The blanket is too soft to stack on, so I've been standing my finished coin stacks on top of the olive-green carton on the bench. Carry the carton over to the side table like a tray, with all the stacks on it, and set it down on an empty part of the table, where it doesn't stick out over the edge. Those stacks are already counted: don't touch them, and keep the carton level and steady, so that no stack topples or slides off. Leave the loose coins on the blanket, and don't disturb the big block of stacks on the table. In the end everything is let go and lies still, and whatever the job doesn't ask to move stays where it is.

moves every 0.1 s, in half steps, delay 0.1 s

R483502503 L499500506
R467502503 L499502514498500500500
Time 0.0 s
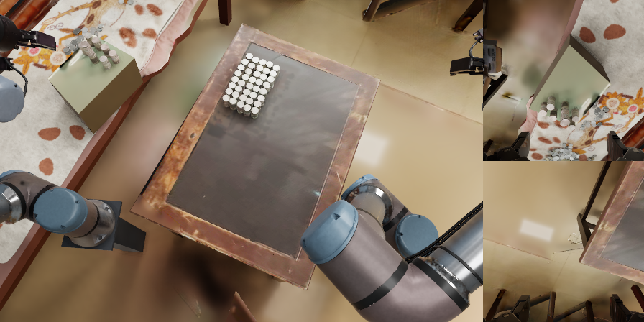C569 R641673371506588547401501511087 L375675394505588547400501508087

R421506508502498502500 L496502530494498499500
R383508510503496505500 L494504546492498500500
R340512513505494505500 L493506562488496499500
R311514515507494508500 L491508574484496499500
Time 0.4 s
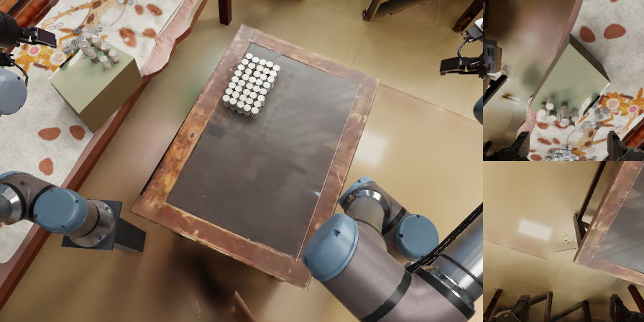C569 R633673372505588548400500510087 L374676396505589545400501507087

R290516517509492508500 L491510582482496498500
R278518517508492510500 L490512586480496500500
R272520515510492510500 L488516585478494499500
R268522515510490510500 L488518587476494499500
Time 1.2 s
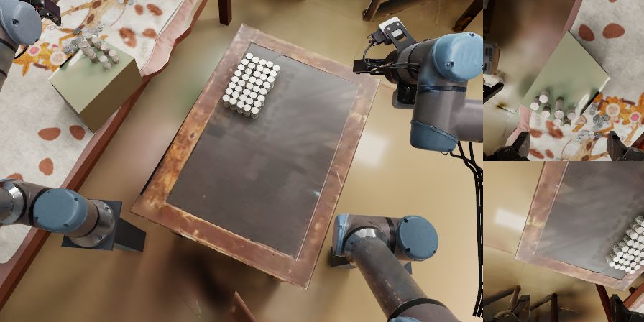C569 R582678377494584554400492503087 L372679416504596529400503503087

R265532508512490513500 L488528585472492498500
R265532508512488513500 L489530583472492498500
R266532506512488513500 L489532583472492498500
R264532506511488515500 L489534581470492498500
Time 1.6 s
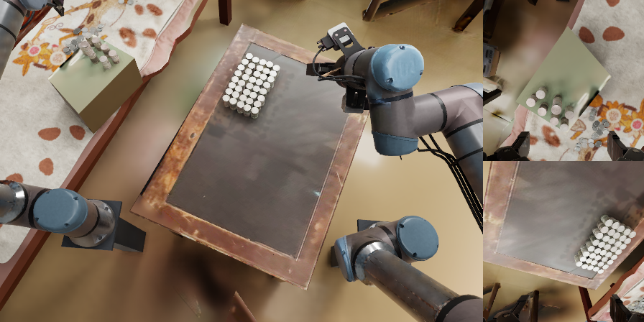C569 R554682378488581557401487498087 L371682426504598518400504500087

R264536504511488515500 L489536581470492498500
R267538502511488515500 L489538580470492498500
R267540502511488515500 L489542580469492500500
R267542500513488515500 L490544578469494500500
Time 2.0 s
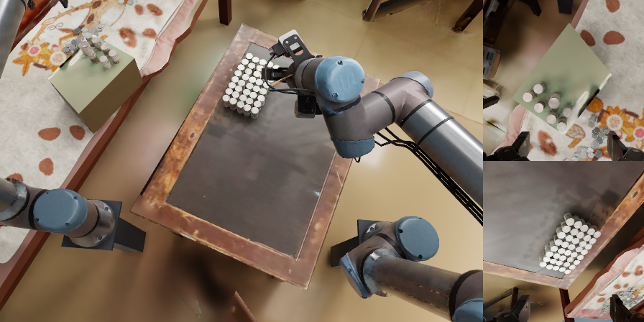C569 R523687379480577560402481491087 L370687437504600504400504495087

R267544500513488515500 L490546578469494500500
R267546498513488515500 L490548576470492498500
R267548498511488515500 L491550574470492498500
R268550496512488513500 L491552574470492498500
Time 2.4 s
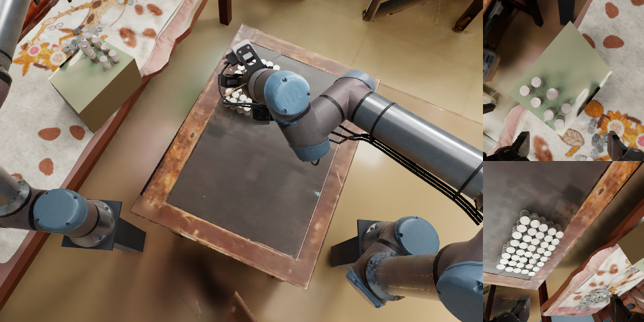C569 R499691380473573562404476486087 L369692445504600493400504493087

R270552495512488513500 L491554572470492498500
R270556495512488513500 L491556570470492498500
R271558493512490513500 L492560566472492498500
R271560491512490513500 L491562563471492500500
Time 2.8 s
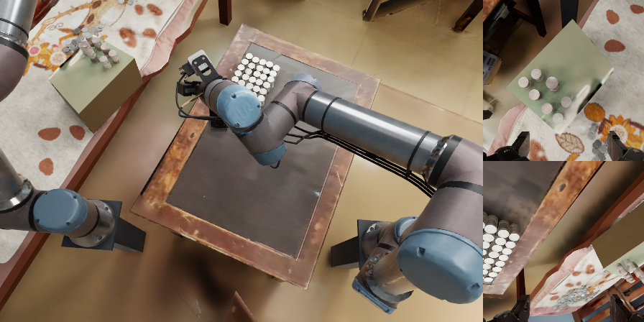C569 R472697379466569564406472480087 L368698453505598481401503489087

R273564489510490512500 L492566560473494501500
R273566489510490512500 L492568558474494499500
R276570488510490512500 L493572554474494499500
R276572486510490512500 L493576552476494499500
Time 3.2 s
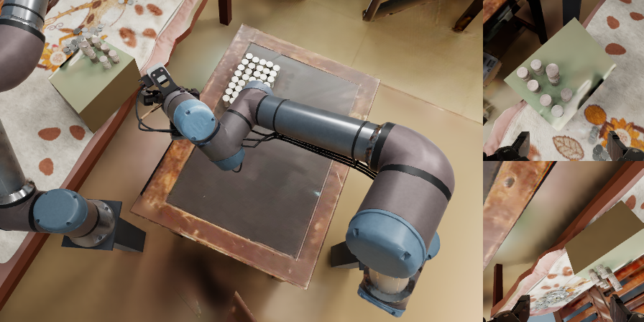C569 R441705379459563566409468474087 L367706462506595469401502486087

R279576484508490512500 L494580546476494499500
R279580482508492510500 L493582542478494499500
R282584479508492510500 L495584534480494500500
R282588477508492510500 L496586530480494500500
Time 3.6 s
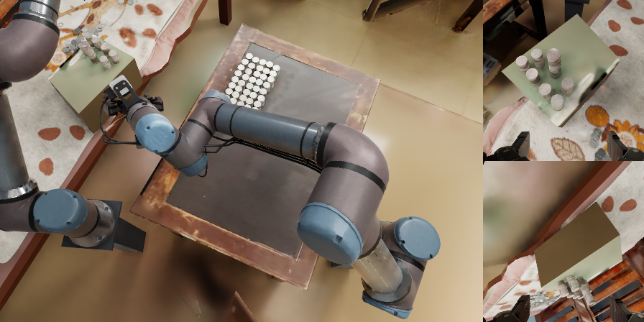C569 R418713377454560566411465470087 L366714467507592461401501484087

R291592474507494508500 L495586522484496499500
R299594474503496505500 L497586516488496499500
R319588474 L498580510494498499500
R340584474 L499572506
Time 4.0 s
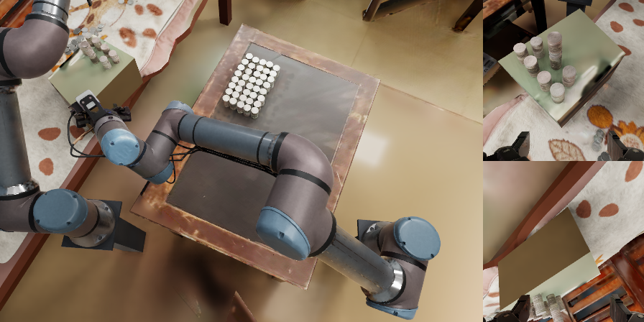C569 R392723375451556566413463467087 L366724469508589455402500482087

R376568478 L500560502
R406554480 L500546500
R440538485 L498528500
R465524491 L498514500
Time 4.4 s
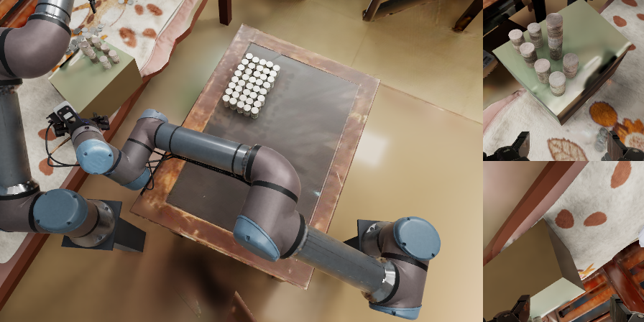C569 R376731373450556566413463467087 L366732470509588454402500482087

R481514494 L498506500
R491508496
R495506497
R498504498
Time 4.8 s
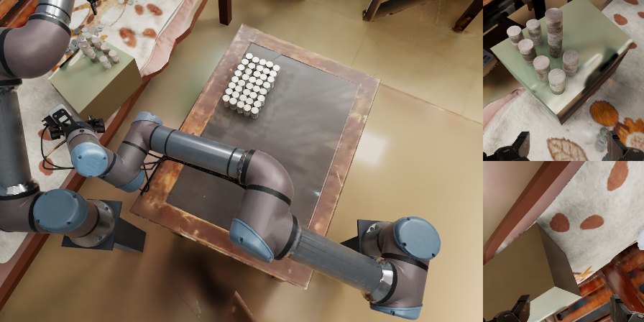C569 R373733372450556566413463467087 L366734470509588454402500482087

hold
hold
hold
hold
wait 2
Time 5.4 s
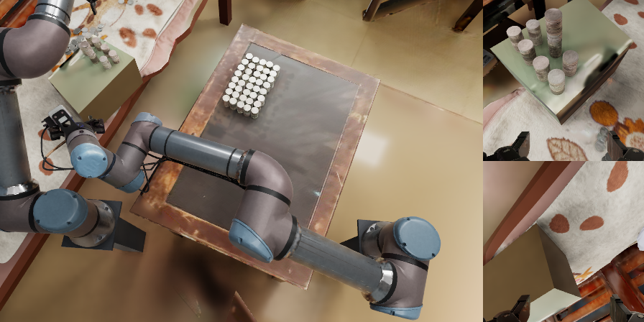C569 R372734371450556566413463467087 L366733470509588454402500482087

hold
hold
R500496502
R500494502
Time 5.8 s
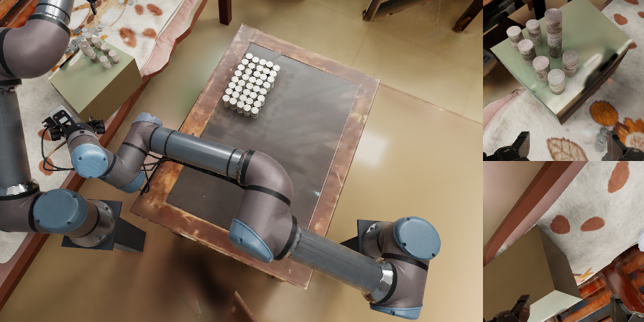C569 R373735371451556566413463467087 L366733470509588454402500482087

R500494502
R499506504 L500512498
R499520506 L503524495
R499544514 L505548487
R499566522 L506566481
R499586533 L509578469
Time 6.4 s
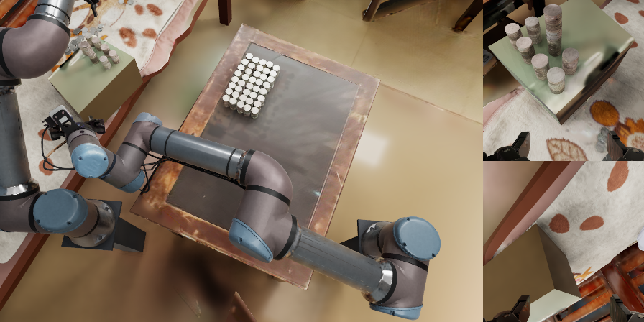C569 R372735372450556566414462467087 L366736469509588454402500482087

R498592540 L512584462
R498588547 L512578453
R497582553 L513572448
R497570553 L513560448
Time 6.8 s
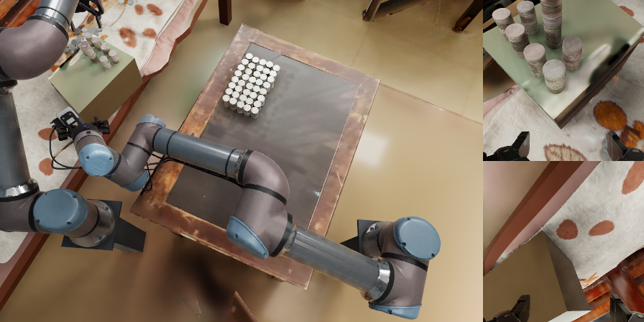C569 R372746377450556566414462467087 L367747464509588454402500482087

R499560553 L513550450
R499546543 L511538457
R501538535 L509526465
R501528523 L507516477
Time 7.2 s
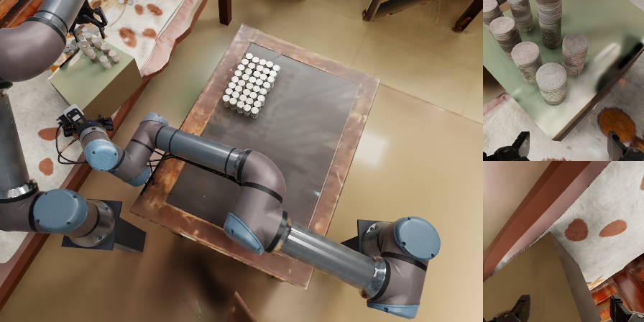C569 R372751382450556566414462467087 L368752459509588454402500482087

R501520515 L505510487
R500516508500500498489 L504504493500500500489
R501512504500500498489 L503502496500500500489
R502512502500500498479 L502500498500500500479
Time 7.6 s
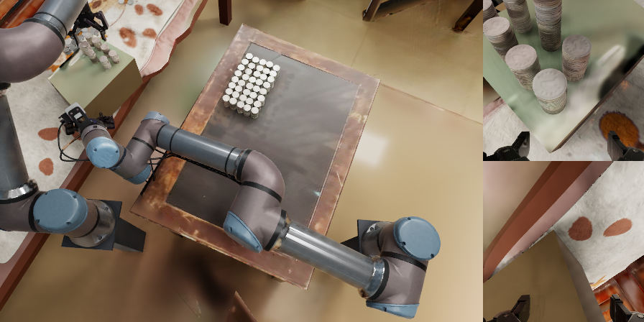C569 R372752384450556566414462467087 L368753457509588454402500482087

R502510502500500500479 L502500500500500500479
R502510502500500500478 L502500500500500500479
R502508502500500500480 L502500500500500500481
R500508500500500500460 L502500500500500500460
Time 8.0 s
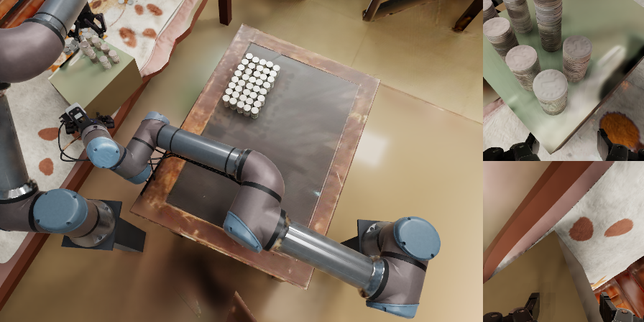C569 R372753384450556566414463467067 L368753457509588454402500481067

R500504500500500500460 L500500500500500500460
R502504502500500500460 L500500498498500500460
R502504502500500498460 L500500498498500500460
R502504502500500498460 L500500498498500500460
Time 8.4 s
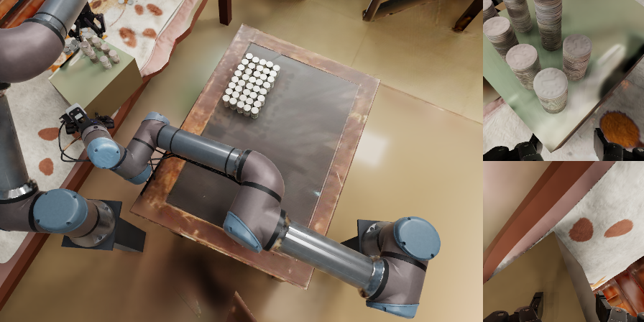C569 R372753384450555566414462466061 L368753457509589454402501482061

hold
L499502496
L499502496
L499504496
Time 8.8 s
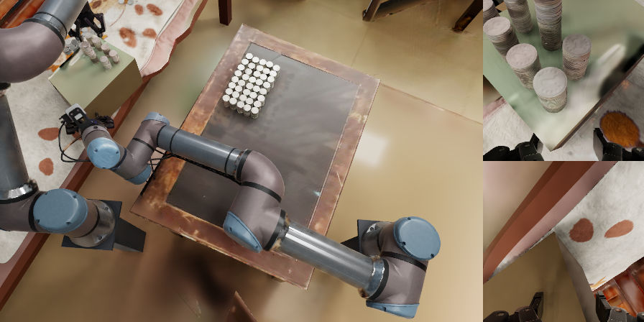C569 R372753384450556566414463466060 L369753457509589455402501481060

L499504496
L499504496
L499504496
R502498502 L499500496
R502496502 L499498496
R504490503 L501490494
R504482501 L502484492
R506472499 L504476489
R510462500 L507468487
R513454499 L511462486
R515446499 L513460484
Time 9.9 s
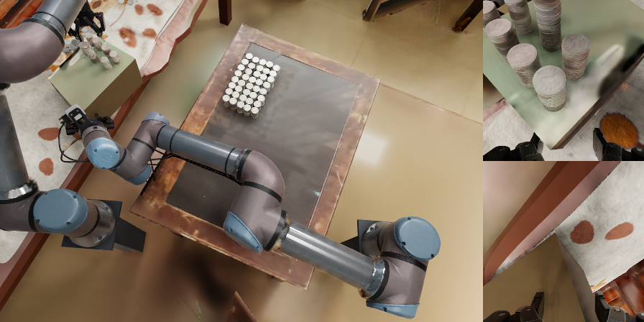C569 R372753383451557566413464466059 L369751457509589454402501482059

R515446499 L513464484
R515450499 L513470484
R512460502 L509478486
R509466504 L507486487
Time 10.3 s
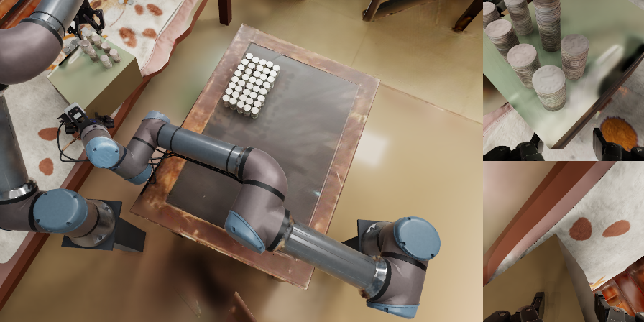C569 R373750382451557566413464466059 L370747456509589455402501482059

R507472506 L504492489
R505474507 L502496490
R504476509 L500498492
R502478509 L500498492
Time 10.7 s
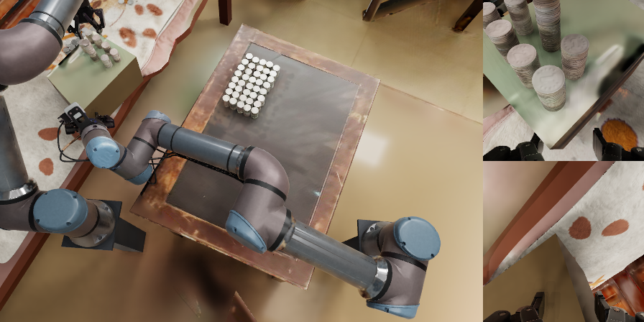C569 R374749382451557566413464466058 L371746455509589455402501482059

R502478509 L500498492
R502478509 L500498492
R502478509 L500498492
R502478509 L500498492
R502478511 L500498492
R502478511 L500498492
R515464499 L512484482
R527450489 L524470472
R554428464 L551450450
R577408445 L573430427
R577414445 L573436427
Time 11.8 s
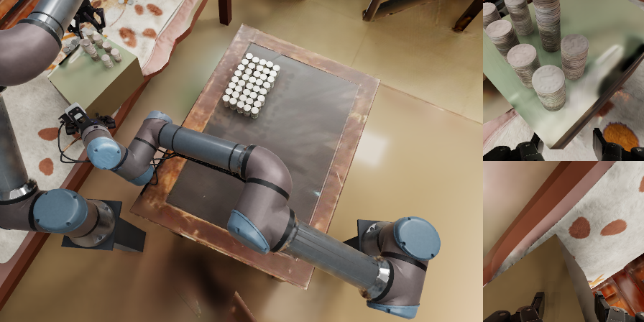C569 R377745379451557566413464466058 L375741452509589455402501482059

R570426451 L565448434
R559438461 L555462444
R549450470 L545472452
R544454475 L540476457
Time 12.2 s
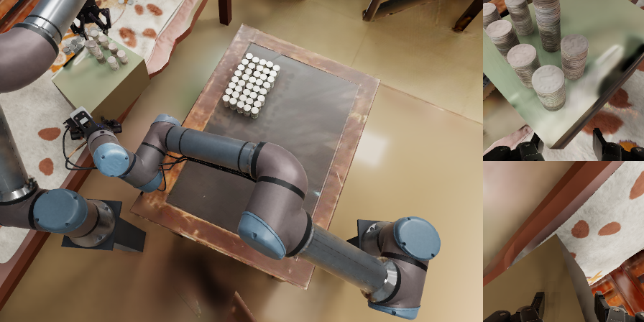C569 R385739372450557565413464466058 L382736446509589455402501482058

R542458476 L537478461
R539458478 L536480463
R532462484 L529484469
R532464484 L529486469
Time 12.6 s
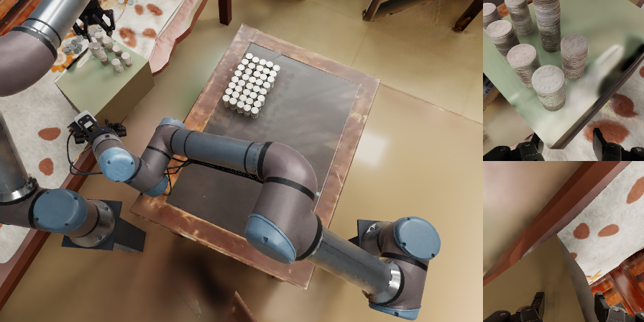C569 R390736368450557565413464466058 L387733441509589455402501482058

R534466485 L529488467
R537466481 L532488466
R539466480 L534488464
R539466478 L536486463
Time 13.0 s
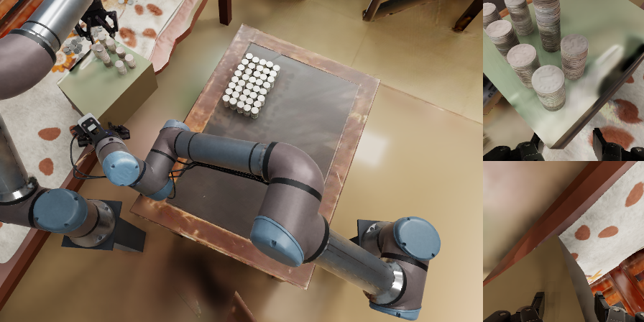C569 R393735365450557565413464466058 L390732439509589455402501482058

R539466478 L536486463
R539468478 L536486463498500498490
R532470484502502500490 L529490469
R532472484 L529490467
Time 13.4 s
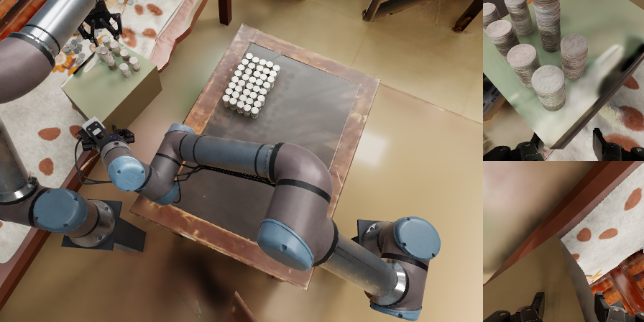C569 R397733361450557566413464466058 L395730435509589455402501481058

R534472483 L531492468
R537472481 L534492466
R539472480 L536492465
R541472478 L536492463
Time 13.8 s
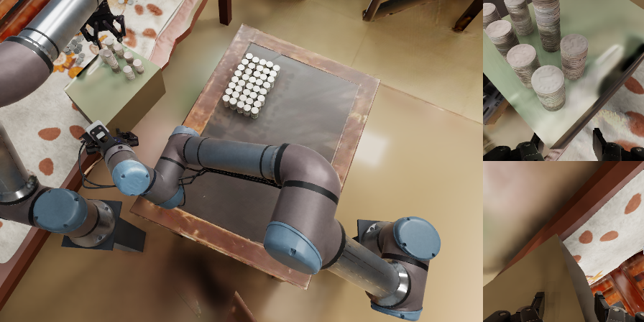C569 R401732359451557565413465466058 L398729432510589455402502482058

R541472478 L538490463
R542472476 L539490461
R534474483 L531492468
R534474483 L531494468
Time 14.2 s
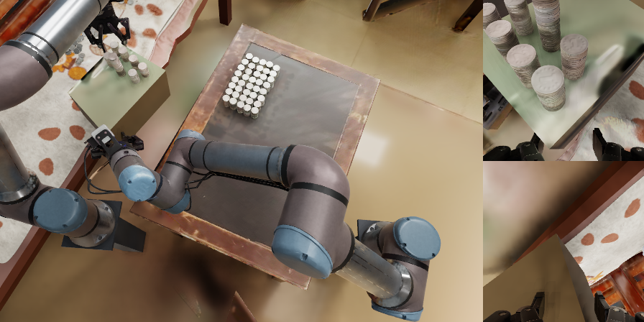C569 R405731355451557565413465465058 L402728428510589455402502481058

R534476483 L531494468
R537476481 L534494466
R539476480 L536494465
R541476478 L538494463
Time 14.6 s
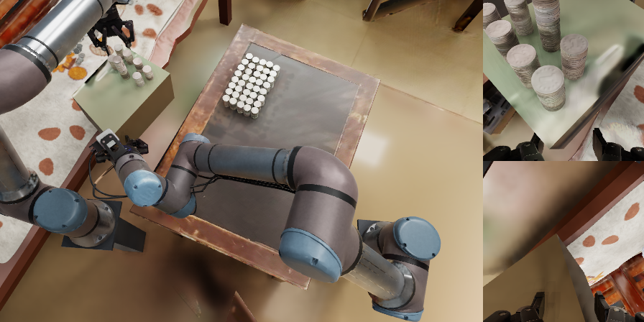C569 R409730351451557565413465465058 L406727425510589455402502481058

R541476478 L538494463
R541476478 L538494463
R534476485 L531496470
R534478485 L531496470
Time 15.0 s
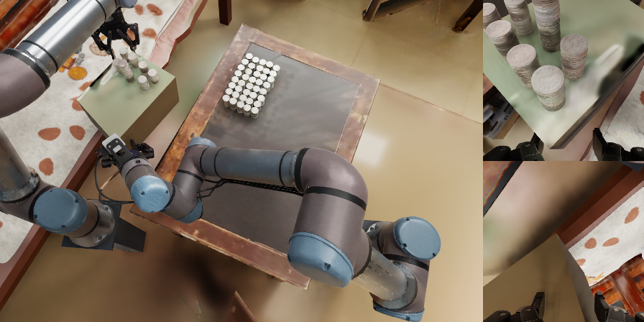C569 R414730348451557565413465465058 L411727421510589455402502481058

R534478483 L533496470
R539478482 L536496467
R541478480 L538496465
R541478478 L538496463498500498490
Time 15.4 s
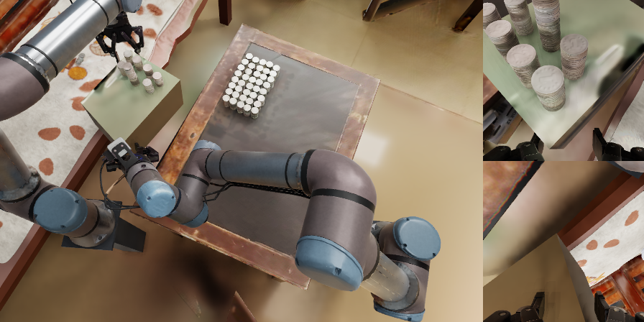C569 R417729345451557565413465465058 L414726419510589455402502481058

R541478478 L540496464
R542480476502504500490 L540498464
R534480483 L533498470
R534480483 L533498470
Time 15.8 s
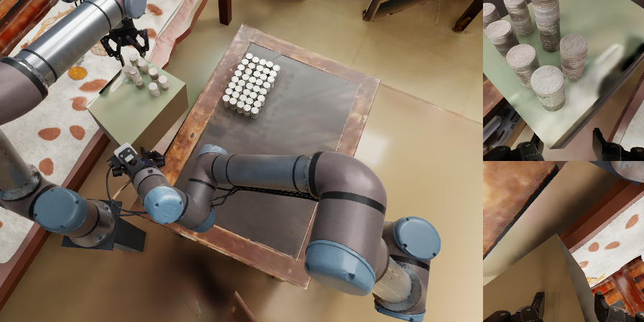C569 R422729341451558566413465466058 L419726415511589455402502482058

R536482483 L533498470
R539482482 L535498469
R541482480 L538498467
R541482480 L540498465
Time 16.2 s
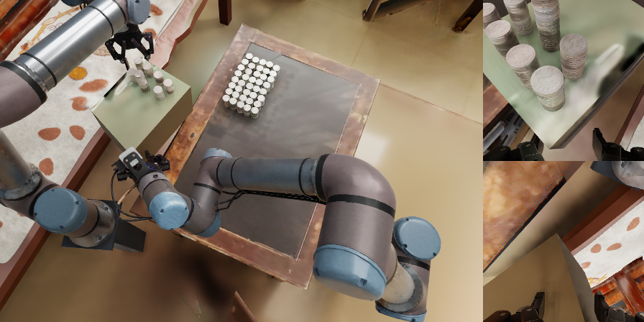C569 R426728338452558566412466466058 L423726412511589455402503481058

R543482478 L540498465
R543482478 L540498464
R536484485 L533498470
R536484485 L533498470
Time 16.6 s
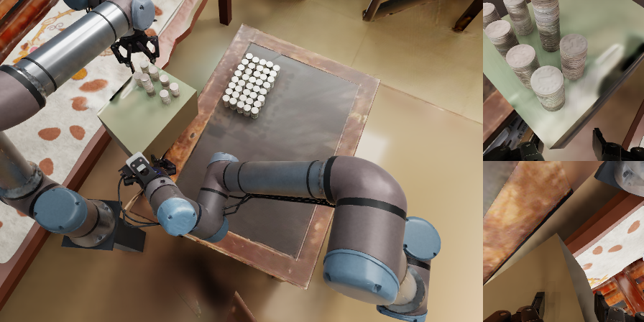C569 R430728335452558566412466466058 L427726409511589455402503481058

R536484485 L533498470
R539484482 L537498469
R541484480 L540498467
R543484478 L540500465
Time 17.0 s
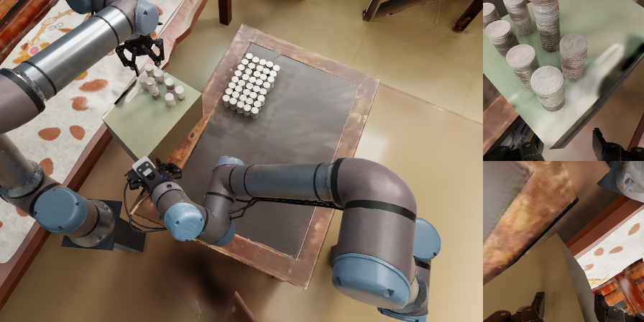C569 R434728333452558566412466466058 L431726406511589455402503481058

R543484478 L542500466
R543486478 L542500466
R536486485 L532500472
R536486485 L532500472
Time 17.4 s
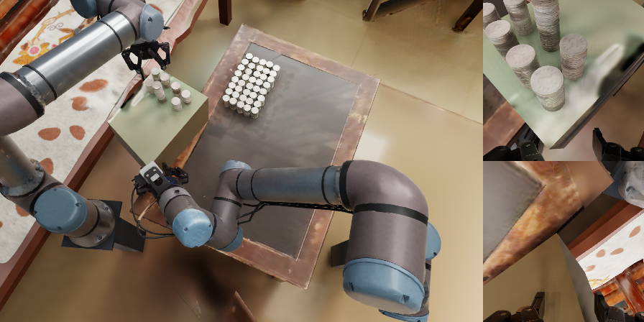C569 R439728329452558566412466466058 L436726402511589455402503481058

R536486485 L535500471
R538486484 L537500469
R541486482 L540500467
R543486480 L542500468
